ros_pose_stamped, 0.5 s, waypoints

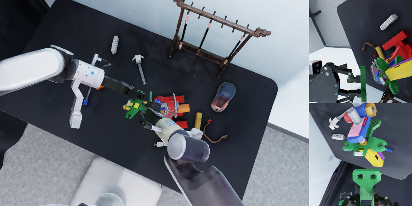R 443 8 306, 26 63 -73, -94 -3 -35, 20. L 473 40 335, 24 -77 -59, 26 63 -73, 20. Camera 321 -96 1029, 21 11 -97, 48 -88 0
right_pose: {position: {x: 0.4434, y: 0.0077, z: 0.3063}, orientation: {x: -0.707, y: 0.604, z: 0.117, w: 0.349}}
right_gripper: {position: 0.0195}
left_pose: {position: {x: 0.4729, y: 0.0398, z: 0.3345}, orientation: {x: 0.065, y: 0.888, z: -0.423, w: 0.166}}
left_gripper: {position: 0.0200}

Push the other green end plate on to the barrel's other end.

right_pose: {position: {x: 0.4433, y: 0.0077, z: 0.3063}, orientation: {x: -0.706, y: 0.604, z: 0.117, w: 0.349}}
right_gripper: {position: 0.0000}
left_pose: {position: {x: 0.4730, y: 0.0402, z: 0.3330}, orientation: {x: 0.060, y: 0.888, z: -0.425, w: 0.165}}
left_gripper: {position: 0.0000}
